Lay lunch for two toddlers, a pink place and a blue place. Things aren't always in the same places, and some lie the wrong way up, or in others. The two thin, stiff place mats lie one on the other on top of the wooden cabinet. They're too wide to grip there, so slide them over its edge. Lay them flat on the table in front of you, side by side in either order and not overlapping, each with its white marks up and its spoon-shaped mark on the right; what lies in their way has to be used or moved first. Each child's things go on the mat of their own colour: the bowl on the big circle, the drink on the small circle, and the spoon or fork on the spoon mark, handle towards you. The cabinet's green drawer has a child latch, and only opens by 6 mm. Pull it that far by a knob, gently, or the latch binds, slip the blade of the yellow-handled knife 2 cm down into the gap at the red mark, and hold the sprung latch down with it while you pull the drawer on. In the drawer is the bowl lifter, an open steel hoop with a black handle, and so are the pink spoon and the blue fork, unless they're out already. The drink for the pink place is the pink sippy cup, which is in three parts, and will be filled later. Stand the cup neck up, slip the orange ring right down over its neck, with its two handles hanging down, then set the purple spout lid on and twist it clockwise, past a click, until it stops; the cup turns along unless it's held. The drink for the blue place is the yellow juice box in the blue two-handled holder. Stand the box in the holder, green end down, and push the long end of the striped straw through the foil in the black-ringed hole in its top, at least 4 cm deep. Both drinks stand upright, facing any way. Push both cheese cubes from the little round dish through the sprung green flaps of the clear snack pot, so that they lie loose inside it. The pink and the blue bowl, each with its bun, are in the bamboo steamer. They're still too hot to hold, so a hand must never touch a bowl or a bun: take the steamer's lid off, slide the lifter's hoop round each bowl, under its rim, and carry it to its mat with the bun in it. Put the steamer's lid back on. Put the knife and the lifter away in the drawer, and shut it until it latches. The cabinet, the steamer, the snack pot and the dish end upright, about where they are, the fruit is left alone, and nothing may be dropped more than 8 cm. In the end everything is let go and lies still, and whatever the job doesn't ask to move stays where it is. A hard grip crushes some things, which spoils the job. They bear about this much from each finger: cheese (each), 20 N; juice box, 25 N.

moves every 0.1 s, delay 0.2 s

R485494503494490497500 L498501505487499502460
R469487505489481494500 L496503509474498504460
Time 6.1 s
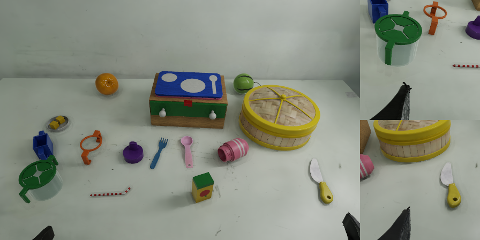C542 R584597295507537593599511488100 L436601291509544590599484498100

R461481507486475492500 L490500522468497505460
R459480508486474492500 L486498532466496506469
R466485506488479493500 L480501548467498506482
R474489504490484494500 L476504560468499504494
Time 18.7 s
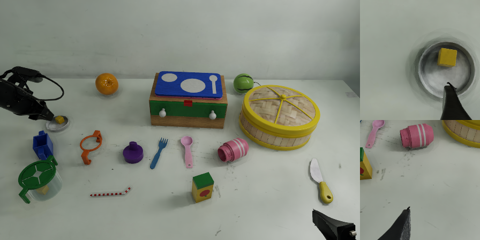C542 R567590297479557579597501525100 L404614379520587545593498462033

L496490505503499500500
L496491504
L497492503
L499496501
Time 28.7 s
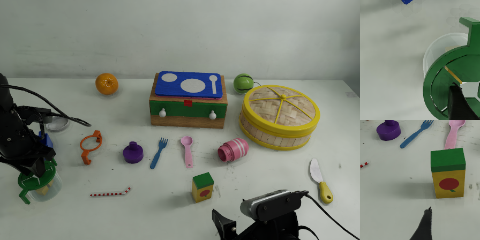C542 R522611309461543581592510538066 L420610327500600500598500481025

R499497505508504497500 L532471460537502491500
R503496503504502499500 L533472459540501490500
R504496502502502499500 L533471459541501490500
R504497502 L532471461540501491500
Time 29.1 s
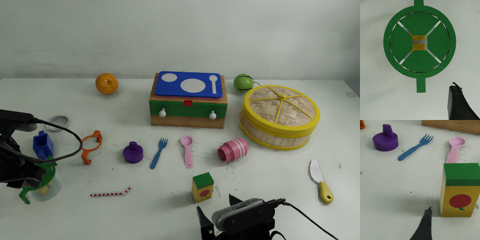C542 R520612311466536587593501536066 L431600312510593535598498478025

R504497502 L531471462539501491500
R503497501 L525475469532500493500
R502497501 L520480476525501494500
R501497501 L511486488515499495500
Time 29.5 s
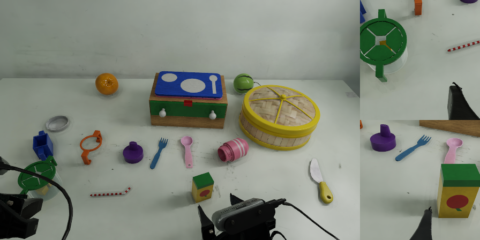C542 R520612311467536587594500535066 L441592298518568571597500476025

R500498500 L504491496508499498500
L501494501504498499500
L500495502503498500500
L499495502
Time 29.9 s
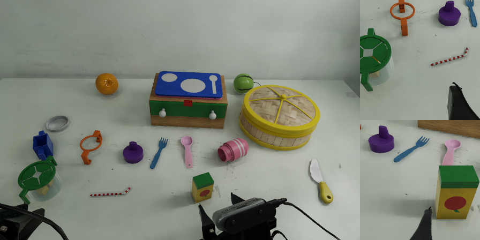C542 R520611311468535588594499535066 L444590295521559578597499475025

L500495501
L500496501
L500497501
L500498501
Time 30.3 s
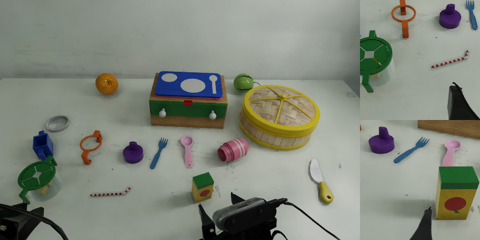C542 R520611311467535588594500535066 L443590295520558579597499476025

hold
hold
hold
hold
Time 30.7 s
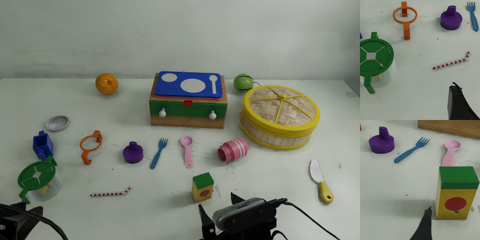C542 R520611311467535588594500535066 L443589295520558579597499476025

R493504516501499501500
R486508532
R483512538
R483514535500498501500
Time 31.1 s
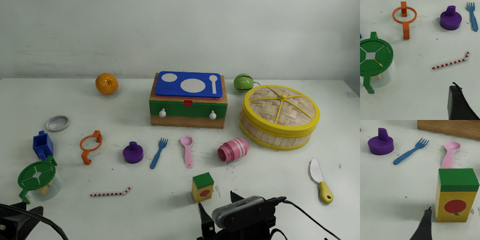C542 R519612316468534588594500534066 L443589295520558579597499476025

R487514527
R489514522
R493511513
R496510506
